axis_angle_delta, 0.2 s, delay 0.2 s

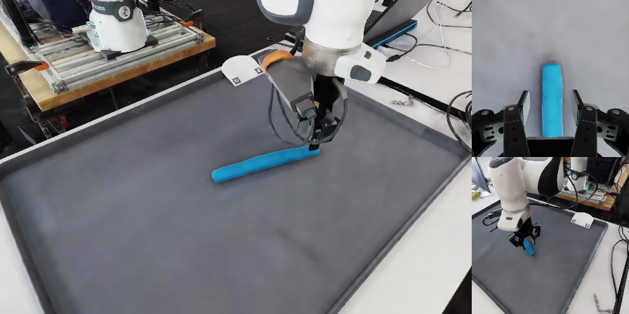R 669 78 53, -1 0 -100, 91 -40 -1, 49. Camera 926 -347 478, -53 46 -71, 65 76 1

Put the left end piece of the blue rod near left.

position: 0.6 0.6 -2.4; rotation: -0.14 -0.95 -0.29 0.4; gripper: 5.0
